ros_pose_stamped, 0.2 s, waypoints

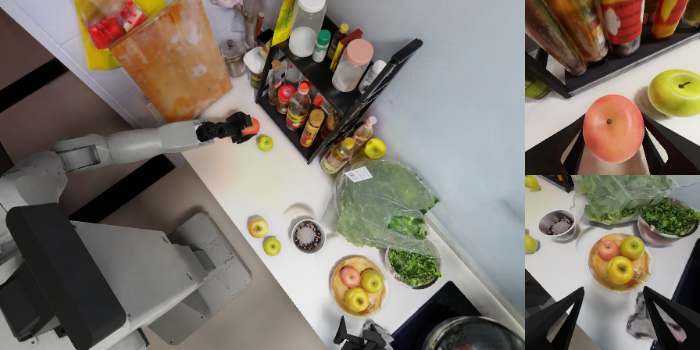R 424 -488 140, 57 43 -70, 61 -80 0, 89. L 591 280 34, 80 -18 -58, -36 -91 -22, 69. Camera 341 -112 1110, 14 18 -97, 79 -62 0
right_pose: {position: {x: 0.4236, y: -0.4884, z: 0.1403}, orientation: {x: -0.875, y: -0.295, z: -0.365, w: 0.122}}
right_gripper: {position: 0.0889}
left_pose: {position: {x: 0.5910, y: 0.2797, z: 0.0340}, orientation: {x: -0.862, y: 0.216, z: -0.458, w: 0.013}}
left_gripper: {position: 0.0688}

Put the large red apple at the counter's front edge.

right_pose: {position: {x: 0.4237, y: -0.4884, z: 0.1405}, orientation: {x: -0.875, y: -0.295, z: -0.365, w: 0.122}}
right_gripper: {position: 0.0900}
left_pose: {position: {x: 0.5903, y: 0.2803, z: 0.0451}, orientation: {x: -0.863, y: 0.217, z: -0.457, w: 0.014}}
left_gripper: {position: 0.0276}
